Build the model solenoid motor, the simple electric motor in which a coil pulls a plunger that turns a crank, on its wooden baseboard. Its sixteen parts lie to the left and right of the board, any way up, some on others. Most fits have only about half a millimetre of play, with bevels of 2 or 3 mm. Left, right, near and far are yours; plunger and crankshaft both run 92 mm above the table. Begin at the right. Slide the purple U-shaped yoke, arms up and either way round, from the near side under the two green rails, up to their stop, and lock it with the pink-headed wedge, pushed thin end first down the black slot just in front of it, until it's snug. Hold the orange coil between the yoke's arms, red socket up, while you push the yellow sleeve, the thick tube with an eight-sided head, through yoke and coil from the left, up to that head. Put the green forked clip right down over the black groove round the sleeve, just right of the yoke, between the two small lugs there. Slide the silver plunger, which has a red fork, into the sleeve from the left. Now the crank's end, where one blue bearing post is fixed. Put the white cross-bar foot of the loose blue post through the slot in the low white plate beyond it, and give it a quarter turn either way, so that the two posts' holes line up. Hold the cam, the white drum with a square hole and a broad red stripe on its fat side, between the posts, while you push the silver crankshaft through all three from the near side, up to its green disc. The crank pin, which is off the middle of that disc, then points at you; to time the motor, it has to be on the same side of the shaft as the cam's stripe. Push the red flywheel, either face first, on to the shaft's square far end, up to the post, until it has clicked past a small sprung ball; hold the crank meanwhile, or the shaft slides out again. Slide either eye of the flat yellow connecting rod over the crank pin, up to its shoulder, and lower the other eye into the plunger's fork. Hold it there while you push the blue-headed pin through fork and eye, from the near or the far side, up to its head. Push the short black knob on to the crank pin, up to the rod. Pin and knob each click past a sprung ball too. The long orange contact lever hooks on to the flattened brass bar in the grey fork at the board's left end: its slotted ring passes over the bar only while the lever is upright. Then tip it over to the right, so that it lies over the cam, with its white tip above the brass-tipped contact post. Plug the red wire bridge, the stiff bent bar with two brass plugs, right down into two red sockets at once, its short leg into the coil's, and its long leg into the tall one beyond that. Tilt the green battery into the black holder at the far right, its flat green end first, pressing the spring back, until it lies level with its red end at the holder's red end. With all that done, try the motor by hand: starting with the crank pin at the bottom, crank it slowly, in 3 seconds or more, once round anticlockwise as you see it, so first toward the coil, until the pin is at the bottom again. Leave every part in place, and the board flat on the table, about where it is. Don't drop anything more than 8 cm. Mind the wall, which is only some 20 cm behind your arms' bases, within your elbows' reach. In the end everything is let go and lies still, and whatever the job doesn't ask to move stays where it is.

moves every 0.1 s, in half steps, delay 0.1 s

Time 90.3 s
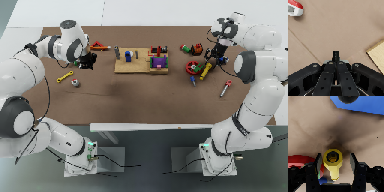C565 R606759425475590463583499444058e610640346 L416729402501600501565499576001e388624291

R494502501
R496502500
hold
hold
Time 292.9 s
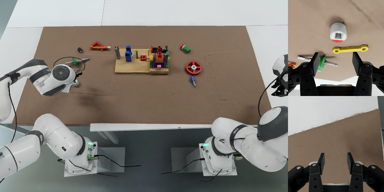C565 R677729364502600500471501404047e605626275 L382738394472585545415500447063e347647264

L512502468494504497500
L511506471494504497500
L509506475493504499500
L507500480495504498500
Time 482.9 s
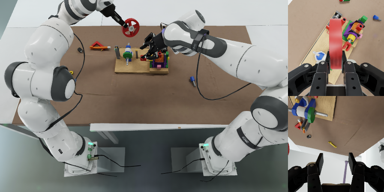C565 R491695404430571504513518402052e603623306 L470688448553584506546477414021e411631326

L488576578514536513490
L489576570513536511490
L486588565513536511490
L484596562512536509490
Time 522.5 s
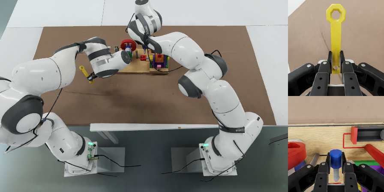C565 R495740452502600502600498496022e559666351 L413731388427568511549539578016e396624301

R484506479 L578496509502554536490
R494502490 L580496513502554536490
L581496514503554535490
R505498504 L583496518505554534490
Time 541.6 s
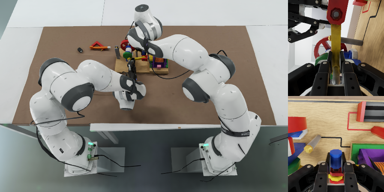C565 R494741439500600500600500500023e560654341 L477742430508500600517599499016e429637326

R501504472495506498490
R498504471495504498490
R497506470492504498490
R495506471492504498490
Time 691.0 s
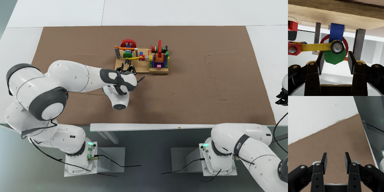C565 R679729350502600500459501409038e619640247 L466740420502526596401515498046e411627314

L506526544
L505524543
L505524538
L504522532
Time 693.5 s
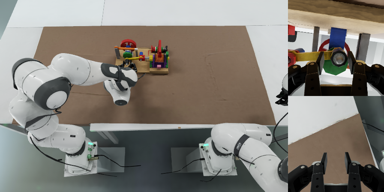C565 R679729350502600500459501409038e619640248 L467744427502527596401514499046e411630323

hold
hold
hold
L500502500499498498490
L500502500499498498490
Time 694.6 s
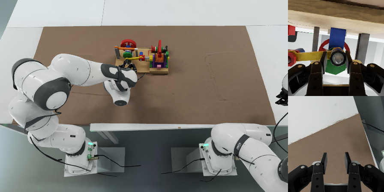C565 R679729350502600500459501409038e619640248 L467744427503527596401514499036e411629322

hold
hold
L505502502
L511502503
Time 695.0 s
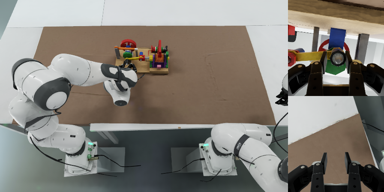C565 R679729350502600500459501409038e619640248 L467744426502527596401514498036e411629322

L516502505498500501500
L518498504498494485500
L521494504498490467500
L523492503499488453500
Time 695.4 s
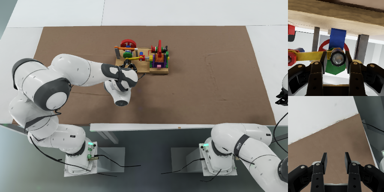C565 R679729350502600500459501409038e619640248 L468744426501528596402518496036e411629322

L523488503499486445500
L523486503499486441500
L524484505499486441500
L524482505498484439500
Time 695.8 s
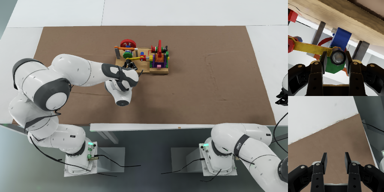C565 R679729350502600500459501409038e619640248 L469743426501528596411544488036e411629322

L524480505500484438500
L521478504499484436500
L521476504501484436500
L516474505501484436500
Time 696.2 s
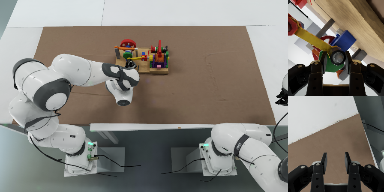C565 R679729350502600500459501409038e619640248 L470742426501529596431570480036e411629322

L512472505501484436500
L509470504500484438500
L506470506500484438500
L503468505500482438500
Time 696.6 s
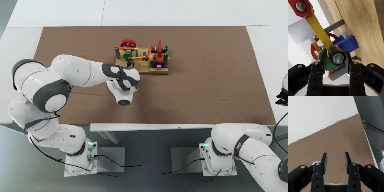C565 R679729350502600500459501409038e619640248 L471741425502529596460588474036e411629320

L501468506501482436500
L498468508501482436500
L496468509502482437500
L491468509502482437500
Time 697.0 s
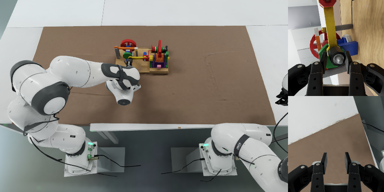C565 R679729350502600500459501409038e619640248 L472739425502529596495596471036e411628318

L489470509502482437500
L484474509502482437500
L482476508500482438500
L479478507500482438500
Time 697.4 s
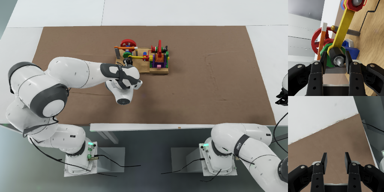C565 R679729350502600500459501409038e619640248 L472736425503528596530591472036e411628316

L476478506500482438500
L473480506501482440500
L471480505501482440500
L469482506501482440500
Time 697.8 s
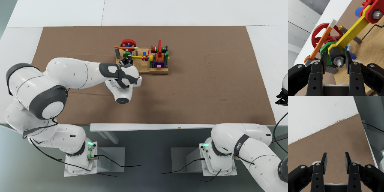C565 R679729350502600500459501409038e619640248 L471735425503529596561575475036e410627314

L466484505501482440500
L468488509501482440500
L467492511501482440500
L472494511502482442500
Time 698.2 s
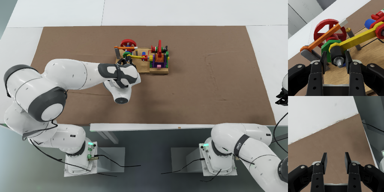C565 R679729350502600500459501409038e619640248 L470734425503529596585550482036e410627313

L474496510502482442500
L475496509502482442500
L478496510501482440500
L480494509502498492500
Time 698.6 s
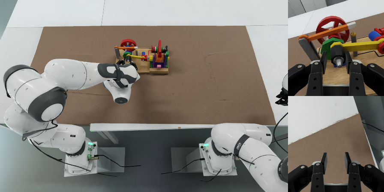C565 R679729350502600500459501409038e619640248 L469734425503529596598519492036e410627312

L483494510504512544500
L484492509506524584500
L484492509505530603500
L486494508506532609500
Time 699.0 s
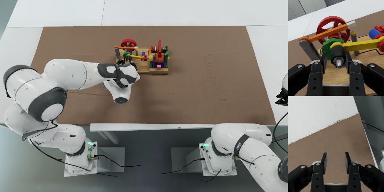C565 R679729350502600500459501409038e619640248 L469734426502529596595528489036e410626312

L487494510505534612500
L487496510506534613500
L487496510504534614500
L489498509504534614500
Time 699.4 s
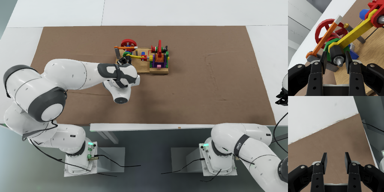C565 R679729350502600500459501409038e619640248 L469734426502529596558577475036e410626312

L490500508504534614500
L490500508506534613500
L490500508505534612500
L490502506503534613500
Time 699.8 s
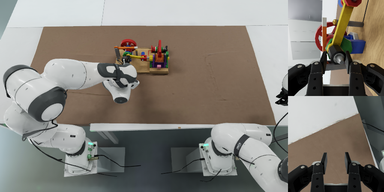C565 R679729350502600500459501409038e619640248 L468734426501529596504596471036e410626312

L491502505504536614500
L493504504504536614500
L492504502503536613500
L492502502503536613500
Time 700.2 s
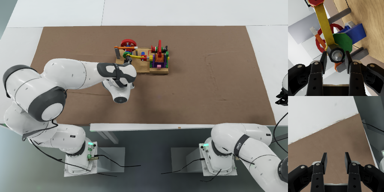C565 R679729350502600500459501409038e619640248 L467734426501528596454585475036e410626313

L490502503503536613500
L489502501503536613500
L488502502503536613500
L485504502502526581500
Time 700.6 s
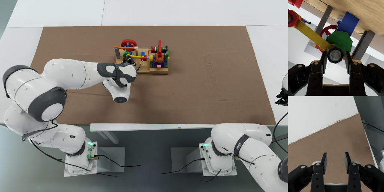C565 R679729350502600500459501409038e619640248 L468734426501528596409541489036e410626312

L485504502500516550500
L485504502500510525500
L485504502500506516500
L485504502500504512500
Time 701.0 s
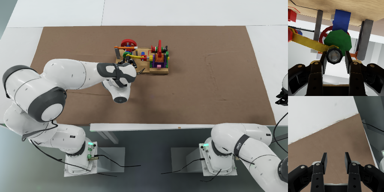C565 R679729350502600500459501409038e619640248 L468733426502528596402518496036e410626312

L485504502500504509500
L485504502501504506500
L485504502
L485504502
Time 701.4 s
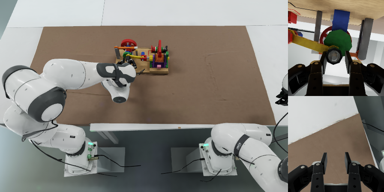C565 R679729350502600500459501409038e619640248 L468733427503528596401515499036e410626312

L487504501
L491502500499494482500
L494500501500490463500
L496502500500486447500
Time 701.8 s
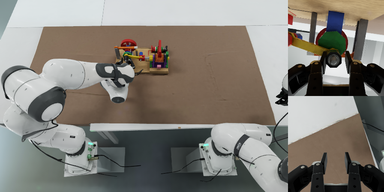C565 R679729350502600500459501409038e619640248 L465735427502528596401517497036e409626312

L496504500501484440500
L498504501501484436500
L499506503501484436500
L502506503501484433500
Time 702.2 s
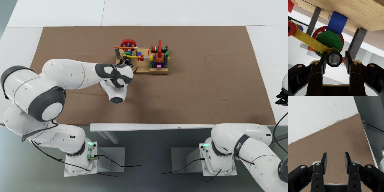C565 R679729350502600500459501409038e619640248 L462736426502529596410543489036e409626312

L505506504500482431500
L507508505501482428500
L510508506501480428500
L513510507501480428500
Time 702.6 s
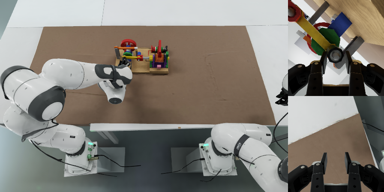C565 R679729350502600500459501409038e619640248 L460738426502529596431570480036e409626312

L516514507501482428500
L518516508501482428500
L521520509501482428500
L525524511501480428500
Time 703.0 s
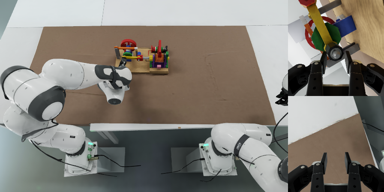C565 R679729350502600500459501409038e619640248 L459738426502529596461588474036e409626312

L527526512500480427500
L532528512500482427500
L535530510499482428500
L538528511500482429500
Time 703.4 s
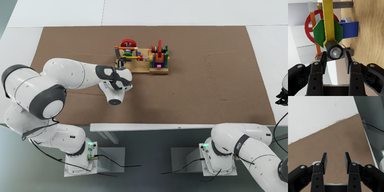C565 R679729350502600500459501409038e619640248 L459740426501529596497596472036e409627314

L541526512500482429500
L544524512501482428500
L546522513500480427500
L549520514500480427500
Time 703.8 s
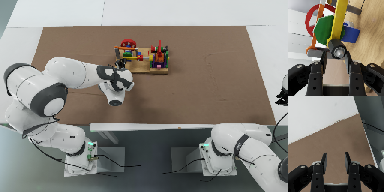C565 R679729350502600500459501409038e619640248 L459742425501529596532591473036e409627316

L552520515500480427500
L552518515500480427500
L552518515499480425500
L552518515499480425500
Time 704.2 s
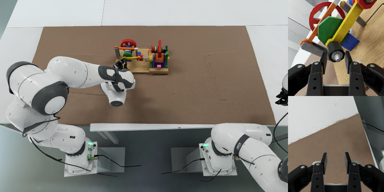C565 R679729350502600500459501409038e619640248 L461743425502528596563574477036e410628318

L552516515498478426500
L551510513498478426500
L550506511499480425500
L546506509497476417500
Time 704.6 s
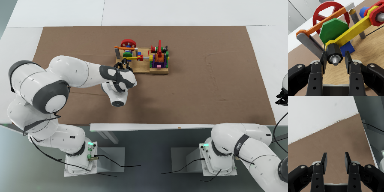C565 R679729350502600500459501409038e619640248 L464743425503528596587547484036e410628319

L542506509496474411500
L537508509497480433500
L534510511497486458500
L529510511497492479500
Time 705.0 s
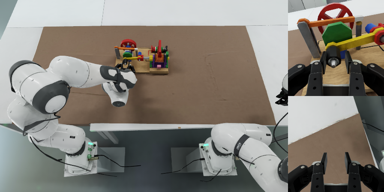C565 R679729350502600500459501409038e619640248 L465743425504527596599514492036e411628319

L529510511498494488500
L529510511499494489500
L500500500500500500500
L500500500500500500500
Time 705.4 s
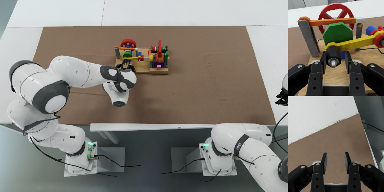C565 R679729350502600500459501409038e619640248 L466743425503527596599510494036e411628319

hold
hold
hold
hold
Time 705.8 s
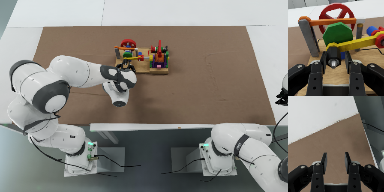C565 R679729350502600500459501409038e619640248 L466743425503527596599509494036e411629320

hold
hold
L498500501500506521500
L497500504500512541500
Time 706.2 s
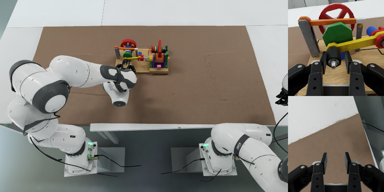C565 R679729350502600500459501409038e619640248 L466743425503527596599510494036e410629320

L496502505502516556500
L497502506500518562500
L496502509501520564500
L496502509500520566500
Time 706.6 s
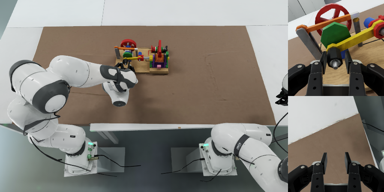C565 R679729350502600500459501409038e619640248 L465743426502527596593536488036e410629320

L496504509500514546500
L498504508499510528500
L501504506498506513500
L503504505498504505500
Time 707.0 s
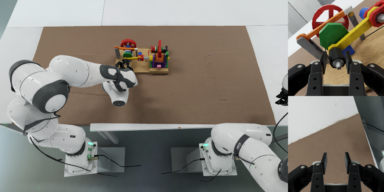C565 R679729350502600500459501409038e619640248 L464743426502527596581555483036e410629320

L503504505
L503502505
L503502505
L505502504
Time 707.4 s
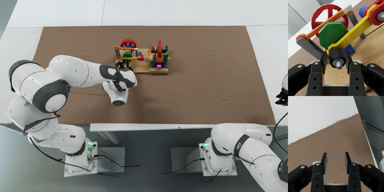C565 R679729350502600500459501409038e619640248 L464743426502528596580557482036e410629320

L506500503
L507500501
L507500501
hold
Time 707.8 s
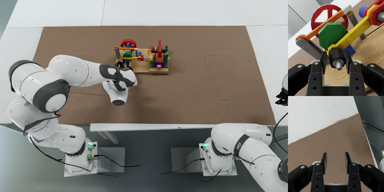C565 R679729350502600500459501409038e619640248 L464743427503528596580557481036e410629320

hold
hold
L498504501
L498504501
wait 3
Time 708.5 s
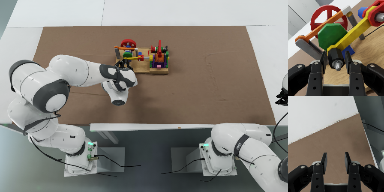C565 R679729350502600500459501409038e619640248 L465743427503528596580557481036e410629320

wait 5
L503504501
L507508501
L511512503499498503500
L511510503
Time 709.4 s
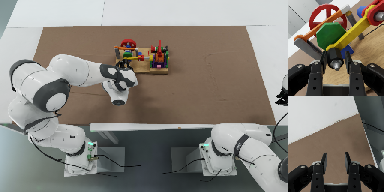C565 R679729350502600500459501409038e619640248 L465743427503528596580557481036e410629321

L514508501501496490500
L515508498501492477500
L519506496499488466500
L519504494500486459500
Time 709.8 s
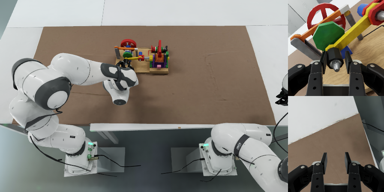C565 R679729350502600500459501409038e619640248 L466745428503528596583553482036e411630323

L520500491499486457500
L519496489500486454500
L516494489498482439500
L512494489498476423500
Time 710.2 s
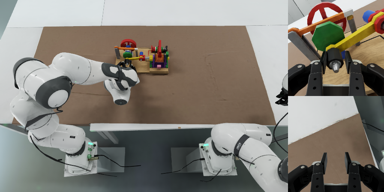C565 R679729350502600500459501409038e619640247 L468745428504528596592535486036e411630324

L509494488499480441500
L506496490500486463500
L503496489499492482500
L503496489500494488500
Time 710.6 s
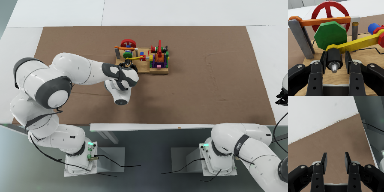C565 R679729350502600500459501409038e619640247 L469744428504528596599511492036e411630324

L503496489500494491500
L503496489501494493500
L504496491502496495500
L502496495
